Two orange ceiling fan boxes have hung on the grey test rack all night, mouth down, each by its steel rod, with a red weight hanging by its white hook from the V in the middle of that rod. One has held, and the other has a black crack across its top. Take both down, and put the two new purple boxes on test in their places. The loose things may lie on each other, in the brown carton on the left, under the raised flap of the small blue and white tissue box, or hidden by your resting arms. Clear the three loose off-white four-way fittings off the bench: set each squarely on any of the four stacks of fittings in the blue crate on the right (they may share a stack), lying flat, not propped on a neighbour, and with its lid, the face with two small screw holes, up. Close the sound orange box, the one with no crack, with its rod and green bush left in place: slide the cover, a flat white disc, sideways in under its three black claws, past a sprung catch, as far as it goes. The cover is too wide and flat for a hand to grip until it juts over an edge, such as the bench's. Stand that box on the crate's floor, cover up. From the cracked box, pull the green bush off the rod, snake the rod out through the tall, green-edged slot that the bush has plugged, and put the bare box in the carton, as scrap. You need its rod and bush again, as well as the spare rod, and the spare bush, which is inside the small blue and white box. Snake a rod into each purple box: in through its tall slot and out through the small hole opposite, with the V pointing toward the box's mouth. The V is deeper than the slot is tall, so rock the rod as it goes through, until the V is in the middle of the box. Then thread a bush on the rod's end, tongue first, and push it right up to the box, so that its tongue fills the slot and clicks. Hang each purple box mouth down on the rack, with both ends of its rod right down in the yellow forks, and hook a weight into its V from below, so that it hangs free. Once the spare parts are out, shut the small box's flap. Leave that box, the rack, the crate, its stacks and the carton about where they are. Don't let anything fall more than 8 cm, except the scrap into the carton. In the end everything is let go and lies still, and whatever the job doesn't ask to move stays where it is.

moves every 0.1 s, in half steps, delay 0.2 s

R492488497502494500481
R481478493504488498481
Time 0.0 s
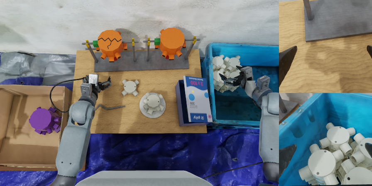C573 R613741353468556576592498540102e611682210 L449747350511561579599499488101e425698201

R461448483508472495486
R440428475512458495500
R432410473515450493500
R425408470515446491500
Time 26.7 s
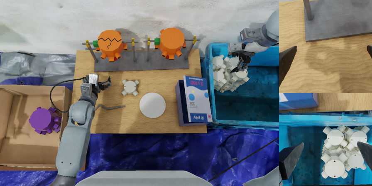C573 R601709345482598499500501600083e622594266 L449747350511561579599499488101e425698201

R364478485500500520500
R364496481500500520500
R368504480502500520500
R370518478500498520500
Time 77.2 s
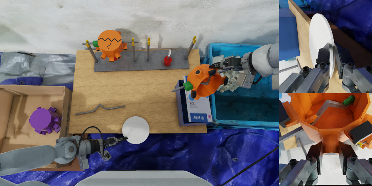C573 R566669325448582523415449491023e618558232 L481754265583552521450585485009e368641235

R471516492477518540490 L512424505502500496494
R469516492477520540490 L515424507
R467514493475522538490 L513426511504502494500
R469516490475524536490 L509426513506504494500
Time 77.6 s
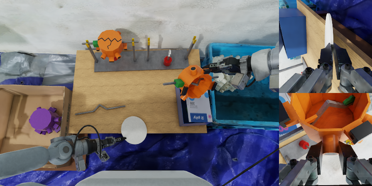C573 R559671324429568519433427510023e621564238 L481743265582553521449585484004e365632230

R471522488475526534490e497516536 L488406531517512487497
R467522485473526534490 L474384546526520480497
R465526483472528532490 L457382566532524479497
R465530485472528532490e528544504 L451386570535528481497
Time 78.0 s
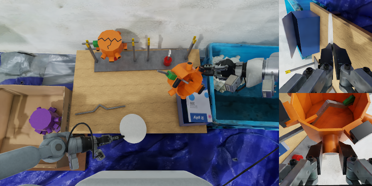C573 R553673324417550524458416534023e621567245 L479728267587547518454588493004e363624225

R463534483472530530490e542556493 L448388574535530483497
R459532485472532530490 L450390572535530485497
R455536484472532528490 L462388579535534491497
R459548483472534526490e539566489 L474384582536538495497
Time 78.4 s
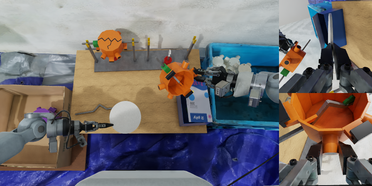C573 R547680323415538536487418556023e625575247 L469707279594532507467592522004e362619221

R458556481472534522490e548582478 L515394587536538499497
R455554484472534524490 L545412583535536505497
R455552484474532522490 L576436568527532506497
R459554483473530518490e519570507 L587454563522524504497e532542598
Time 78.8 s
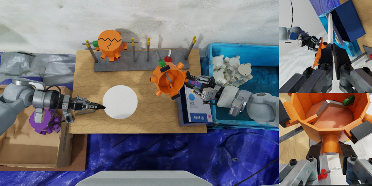C573 R541691322421533551516430570023e630587247 L467689294594533489476584549004e363622229

R467538485481520514490e516556499 L576482544512514503497e528534576
R473518488489510511490 L559494531504506498497
R483504493496504506490 L535502515
R490498495 L525498508
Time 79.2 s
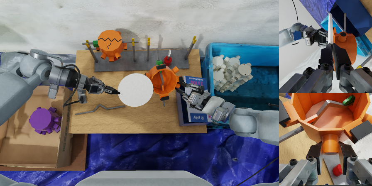C573 R536700321428534560535443574023e633597249 L481683305590539481480576562004e368628244

R492492497 L514494503
R492492497 L510490497e501488508
R492492497 L506488496e500488504
R492492497 L504488498
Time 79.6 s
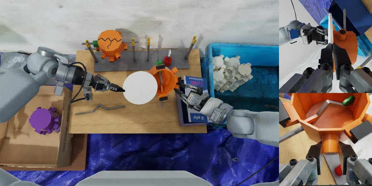C573 R535702320429534562538445574023e633599250 L485685308590539480480576562004e370630249

R496494498 L506488498
R498496500 L506488498
R498496500 L504490496
L504492496
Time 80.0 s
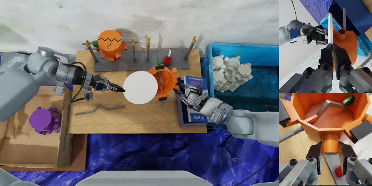C573 R535701320428533561538445574023e633599250 L485685308590539480481576562004e370629250

L504494498
L502496498
hold
hold
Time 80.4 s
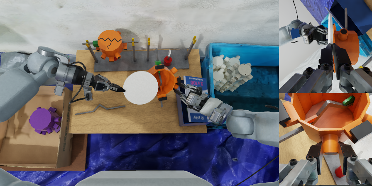C573 R534701320428533561538445574023e633599250 L486684307590538480481576562004e370629250

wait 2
L506504504500498502497
L513508507
L523512512500498504497
L527514516500496506497e510490527
L525512514e510484529
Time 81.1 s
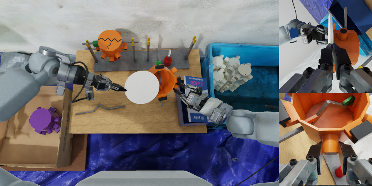C573 R534701320428533561538445574023e633599250 L487685308590539481480576562004e371629251

L523510510
L527508508
L527506510
L521504508e512486523
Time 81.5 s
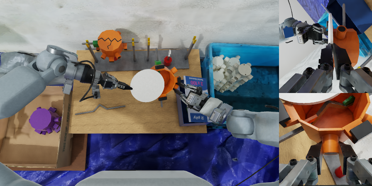C573 R534701320428533561538445574023e633599250 L493686310589541482478576562004e373628255

L517504507e510480523
L506504506
L500504504
L498504504
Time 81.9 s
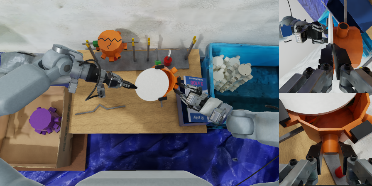C573 R534701320428533561538445574023e633599250 L497687311589541482478576562004e374626259

L500504504
L500504504
L498504504
L498502504
L498502502
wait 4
L504502504
L510502503
L521502506
L529502506e516484529
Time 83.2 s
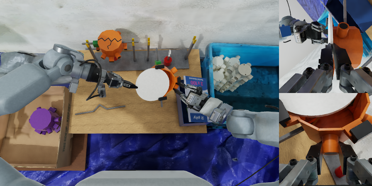C573 R534701320428533561538445574023e633599250 L498687312589541482478576562004e375626260

L533502505e519480533
R496498498 L532502503500502502497
R496498498 L528502502
R496498498 L524500500
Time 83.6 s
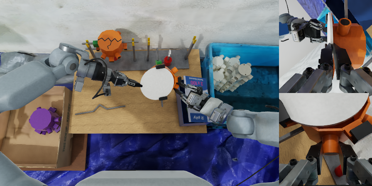C573 R535701320429533562538445574023e633599250 L503688313589541483477576561004e377624264

R496498498 L520500500e514484519
L520500500e514478521
L510502499
L506502498
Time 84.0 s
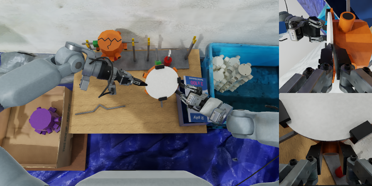C573 R534701320428533561538445574023e633599250 L507688314589541482477576561004e380623268

L504500496
L504500496
L504500496
L504500496
L504500496
L504500496
L504500496
L504500496
L504500496
L504500496
L504500496
L504500496500500500523
L504500496500500500523
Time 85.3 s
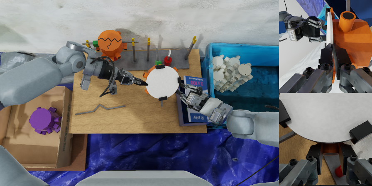C573 R535701320428533562538445574023e633599250 L508688315589542482477575561004e381621269

L503496492498502500518
R504500502 L504498494498502500506
R504500502 L504498496
hold
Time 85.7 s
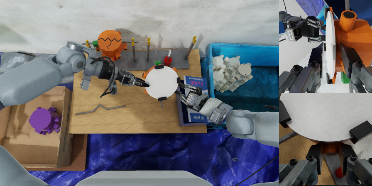C573 R534701320428533561538445574023e633599250 L508688315589542483476575561025e381621269

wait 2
L492494501
L484492501
L461484511
L441480517
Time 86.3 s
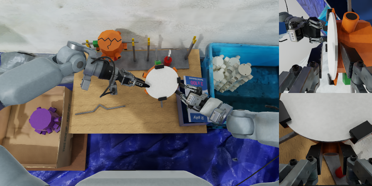C573 R534700320428533561538445574023e633599250 L508687314589542481477576561026e380621269

L417492521489480509512e464464451
L401506518477466516512e454460429
R512500505498506500490 L382530503462450525509
R523498508498510502490 L375540498450438530500
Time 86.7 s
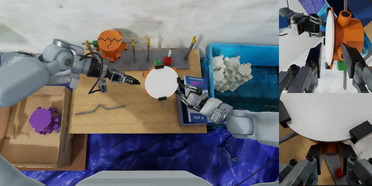C573 R534700320428533561538445574023e633599250 L499684316589542484474578557029e377617264

R545494514497522508490e524520448 L371546488448434530500
R564490521495534512490e532528425 L373542490448434532500
R580488526495540512490 L377540488450434528500e474490404
R582482526495542514490 L381536489452434526500
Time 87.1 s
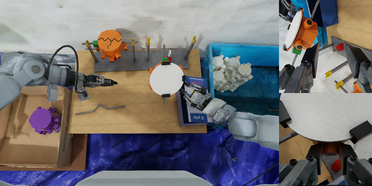C573 R541700322435532569549448570023e636601243 L470692315580559507440580503038e366610241

R586484527495544514490 L379534490452428522500
R584486525495542514490e518546402 L379530490454426522500
R584488521495542514490e509524439 L380528485455420518500
R584486523495544516490 L382522485459414515500
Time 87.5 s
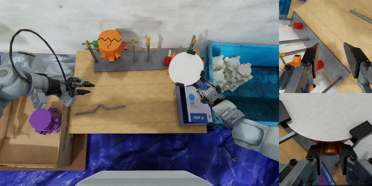C573 R559698328456530585573457553023e640606228 L445700312561577518441559444038e362613223

R582490518495542514490 L388522483463412511500
R583494513495542514490e494470531 L394520480467412509500e506524445
R587498511495542514490e495474533 L396528474471410508500e506514447
R583504509493540513490 L393538466473410508500
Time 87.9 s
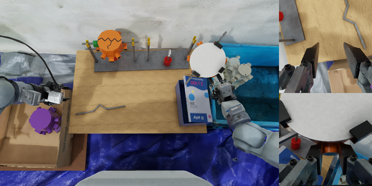C573 R579696332482530594591468527023e642608221 L422705308538589524487531406038e362622208

R585506507493542515490 L398550456478410504500
R585500511497544514490 L398558454484408503500
R587500509497544514490e503530484 L407568443488408501500e500402480
R591508505495544514490e499500518 L413572443492410501500e492328529
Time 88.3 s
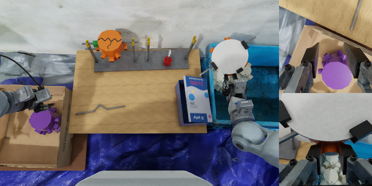C573 R597698334509534593598478498023e641607223 L401712302517595526549515414038e364624199

R589508507495542512490 L408584433492396503500e493334541
R587510505495542512490 L399608412490376501500e497372542
R589512503495542512490 L403618393490370499500e499406540
R591514503497542512490 L412622377490368499500e499438534
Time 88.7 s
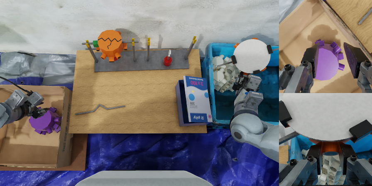C573 R616700334535541584593489466023e641609224 L393719299509594532580512441038e364613195

R592514501497542512490 L431616369494374496500e498462530
R592516499495542510490e497508518 L455604369498384494500e498482526
R600522494495548512490e498512520 L483586383501408492500
R608528491493552515490 L505564417507436491500
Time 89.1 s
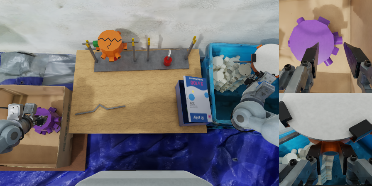C573 R635704332555549567579496439023e640607230 L383736288492594534599506508038e364604200

R617534487493554515490 L509538457507462493500
R621534486495554514490 L505526467502478498500
R615544483495550512490e493520533 L497510486502488500500
R609550483495548510490e491528537 L500504494
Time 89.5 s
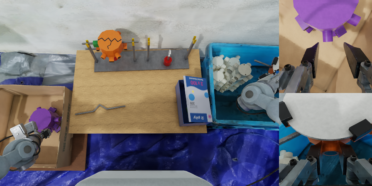C573 R653711328568560544555500416023e639608235 L383747275483593532588499548038e363605204

R581562486495536508490
R561564491496524504490 L496498500
R536572495498512502490 L496498500
R526578496500508500490 L496498500
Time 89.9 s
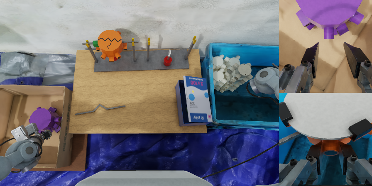C573 R672722324571568518524500403023e637612243 L383748274482593532585499552038e363606205

R514586497e486560527 L496500500
R510588497e486570521
R506592496
R504592496
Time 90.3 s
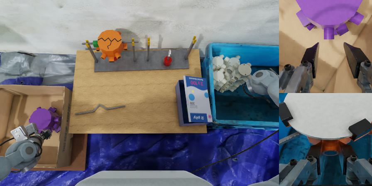C573 R676739324571569513518500402023e634621251 L383748274482593532585499552038e363606205

R508590497
R510590495e476584506
R511584493e477588494
R507582487
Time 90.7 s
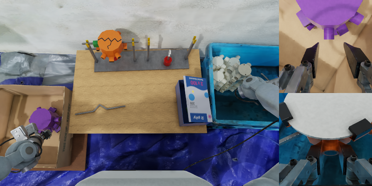C573 R676757325571569513518500402023e629633257 L383748274482593532585499552038e363606205

R507558491
R508536495
R510514497e495526490
R506506498e499516488
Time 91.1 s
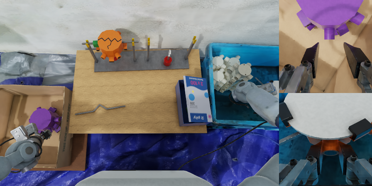C573 R676770324571569513517500402023e625646257 L383748274481593532585499552038e363606205

R504504496
R507502493
R508500495
R508500495
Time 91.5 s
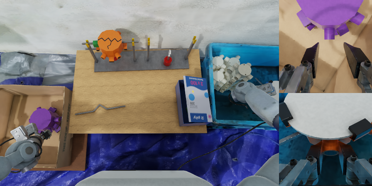C573 R676772324571569513518500402023e624649256 L383748274481593532585499552038e363606205

R506500496
R504500498
hold
hold
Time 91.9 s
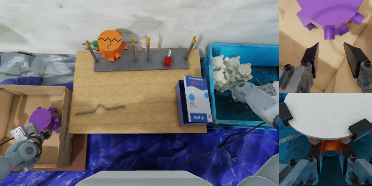C573 R677772324571569512517500401023e624649256 L383748274481593532585499552038e363606205

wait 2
R502508500500498498490
R506514500
R512528499500500494490
R516538499499502492490
R516542497499502492490e462560503
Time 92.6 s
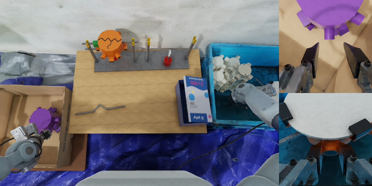C573 R678773324572568513518500402023e623650256 L383748274481593532585499552038e363606205

R520538496499502492490e462560497
R515538491
R507536493
R504530496
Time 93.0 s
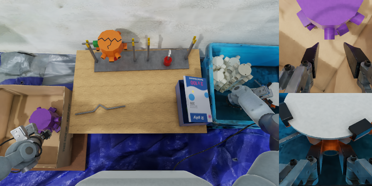C573 R681781324576564513518498402023e615661258 L383748274481593532585499552038e363606205

R504524496
R504512498500500498514
R502502498500500500512
R500500500500500500510
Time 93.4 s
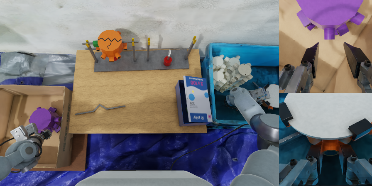C573 R681787324576564513518498402023e610667259 L383748274481593532585499552038e363606205

R496502500
R494504500
R494504500
R494504500
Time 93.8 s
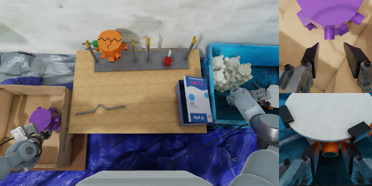C573 R682787323576563513518498402034e609667259 L383748274481593532585499552038e363606205

R494504500
R496502500
hold
hold
hold
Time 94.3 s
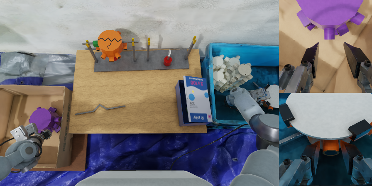C573 R682787324576563513518498402034e610667259 L383748274481593532585499552038e363606205

hold
R494494498 L498508502
R488488497 L496516504
R470474498 L495536510
R456464498 L491552517
R452442500 L487554515
R456422500 L487546513
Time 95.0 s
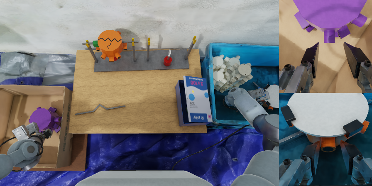C573 R678783322577563512517498401034e614663258 L382753276482593533585499552038e362609209

R474394504e563432459 L489540511
R481382508e560434451 L491538511
R485376507 L493530507
R483376509 L494522504
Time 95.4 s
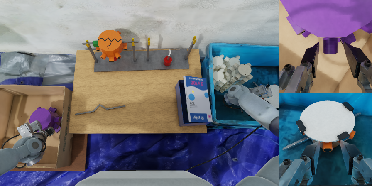C573 R673769321577562512518497402034e624652253 L380760278482593533585499552038e362615215

R483382511 L498512502500498500462
R487390507 L500506502500498500462
R490422505e519474466 L502502500500500500474
R494450506e510490475 L502502500500500500478
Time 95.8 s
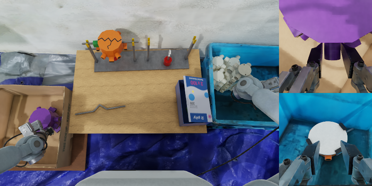C573 R671741321577563512517498402034e634637244 L379765280481593533585499552025e362618219

R494482500 L502502500500500500478
R498494500 L502502500500500500478
hold
hold
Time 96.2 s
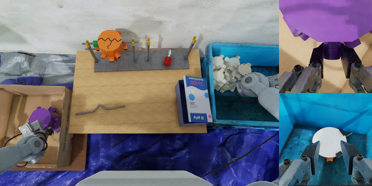C573 R670733322576564513518498402034e636634240 L379765280481592533585499553023e362617219

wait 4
L502494500
L502484500
L502468500
L503456508
L505440508
L507428507
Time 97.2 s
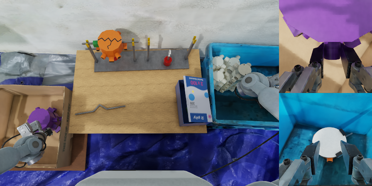C573 R670733322576564513518498402034e636634240 L378762279481593532585499553023e362615216

L507418509
L507414511
L507412511
L507412511
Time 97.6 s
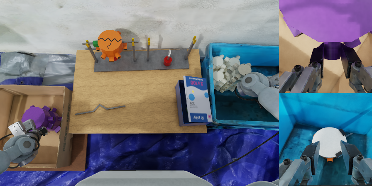C573 R670733322576564513518498402034e636634240 L378748278481593532585500553023e363607206

L507412509
L507412511e520456452
L507418509e521458458
L505426508
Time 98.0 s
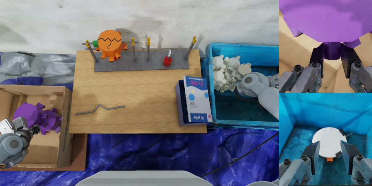C573 R670733322576564513518498402034e636634240 L378731278481593532585499553023e366599194

L504448506
L505462508
L504480504
L502490504
